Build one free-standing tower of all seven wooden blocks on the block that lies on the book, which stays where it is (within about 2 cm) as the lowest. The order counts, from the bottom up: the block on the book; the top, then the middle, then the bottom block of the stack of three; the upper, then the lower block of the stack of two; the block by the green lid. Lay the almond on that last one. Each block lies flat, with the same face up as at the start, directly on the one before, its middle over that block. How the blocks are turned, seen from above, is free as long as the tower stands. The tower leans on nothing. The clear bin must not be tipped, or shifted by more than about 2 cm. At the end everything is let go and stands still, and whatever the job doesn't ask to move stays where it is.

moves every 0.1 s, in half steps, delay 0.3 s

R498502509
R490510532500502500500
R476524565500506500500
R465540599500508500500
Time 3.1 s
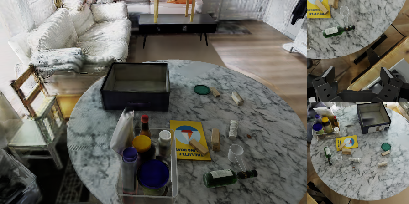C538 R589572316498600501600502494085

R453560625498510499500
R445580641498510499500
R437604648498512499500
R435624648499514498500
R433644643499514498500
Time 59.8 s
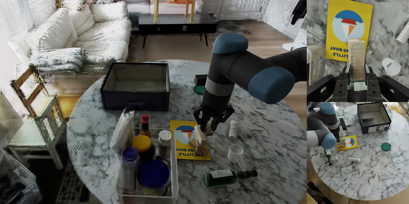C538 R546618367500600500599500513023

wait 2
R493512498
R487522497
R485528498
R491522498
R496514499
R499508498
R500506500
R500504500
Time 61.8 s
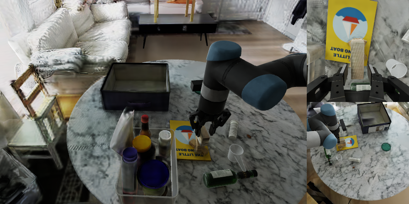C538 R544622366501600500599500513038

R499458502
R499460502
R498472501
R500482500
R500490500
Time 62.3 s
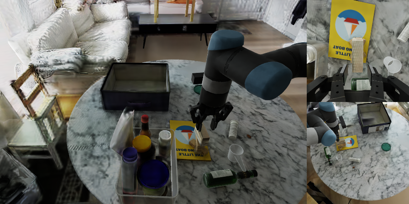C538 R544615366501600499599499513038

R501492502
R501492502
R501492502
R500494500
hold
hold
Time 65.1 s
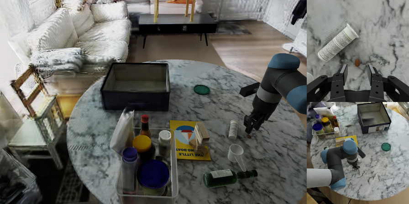C538 R598641388500600500589500546038

hold
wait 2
R500512500500506500487
R498524501500510500487
R498530501500512500487
R498528501500510500500
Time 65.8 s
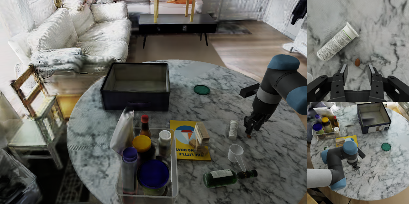C538 R598642387500600500589500546038

R498522501500506500500
R498518501
R498512499
R498510499
R499506498
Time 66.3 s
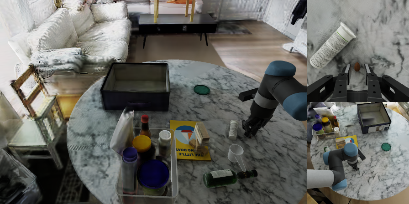C538 R598647388500600500592500540025

R498506499
hold
hold
hold
hold
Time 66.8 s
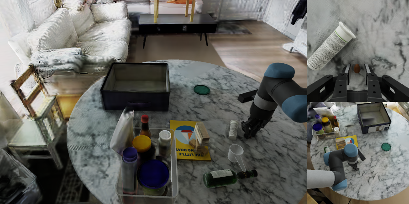C538 R598649388500600500592500540025

R499500498500500500475
R499500498500500500475
R500498500500500500475
R500494500500500500490
R500482500500500500489
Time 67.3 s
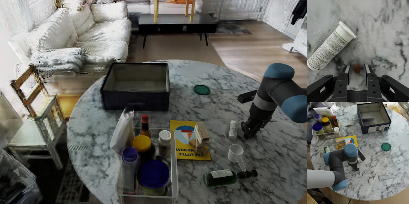C538 R598649388500600500592500540010

R502470501500500500489
R501462504
R502460506
R502458506
R502468506
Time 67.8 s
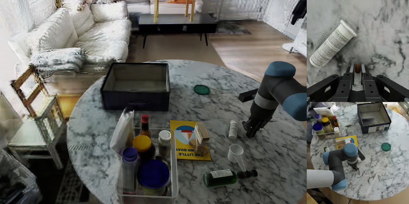C538 R598646387500600499592501540011

R500478506
R500488506
R502488506
R502490508
R502490506
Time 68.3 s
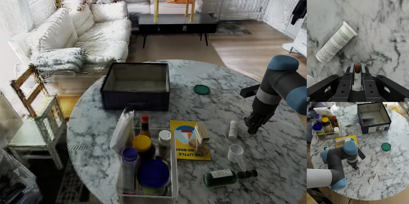C538 R598642387500600499592501540011

R501494504
R501496502
hold
hold
R475488501
R411460493
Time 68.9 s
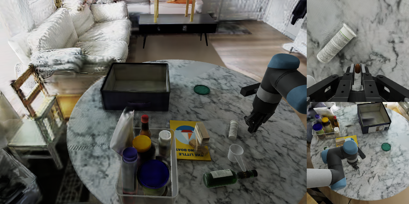C538 R598641387500600500592500540011

R328422478
R267390450
R251378423
R280386409
R351420425
R429462459
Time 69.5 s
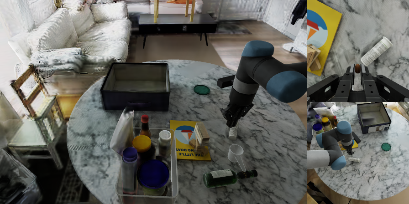C538 R557621378500600499592500539011

R480490489
hold
hold
hold
hold
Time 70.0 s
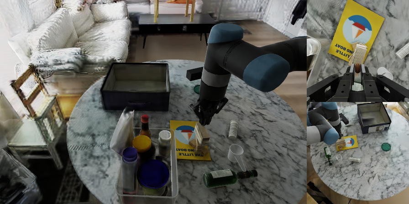C538 R543613371500600500592500540011

R499512498
R499524498
R499536498
R499538498
R499530498
R501520496
R501516496
R501514496
